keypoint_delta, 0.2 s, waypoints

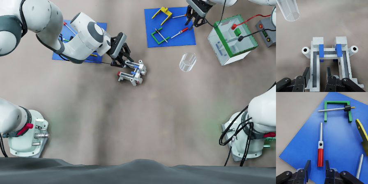R 293 1105 722, -35 90 -27, -58 1 82, 32. L -36 1089 485, 63 72 -28, -41 0 -91, 38. Camera 1146, 1 96 29, 100 -1 0

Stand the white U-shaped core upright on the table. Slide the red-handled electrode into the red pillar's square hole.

R493516498500501500496499508 L514514501504495497504497507
